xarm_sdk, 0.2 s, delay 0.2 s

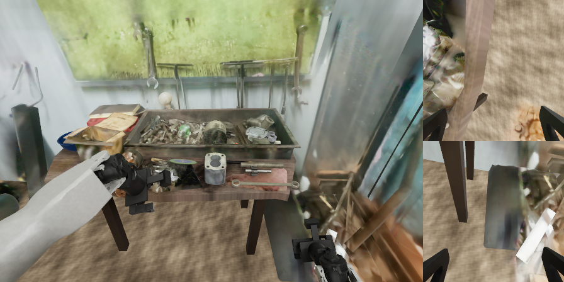R 607 -305 -167, 80 -10 -59, 1 -99 17, 89. L 620 255 45, 38 -23 -90, -92 -20 -33, 89. Base. Camera 149 60 568, 84 0 -54, 0 -100 1
right.set_servo_cartesian([606.6, -305.3, -167.2, 164.1, -51.8, 13.1])
right.set_gripper_position(844)
left.set_servo_cartesian([620.4, 255.0, 44.7, -159.5, -16.9, -84.0])
left.set_gripper_position(843)
base.move(0.0, 0.0, 0.0)

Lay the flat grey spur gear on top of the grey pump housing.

right.set_servo_cartesian([606.3, -305.7, -164.7, 164.3, -51.5, 12.9])
right.set_gripper_position(843)
left.set_servo_cartesian([647.6, 250.7, 64.7, -165.6, -13.9, -83.0])
left.set_gripper_position(841)
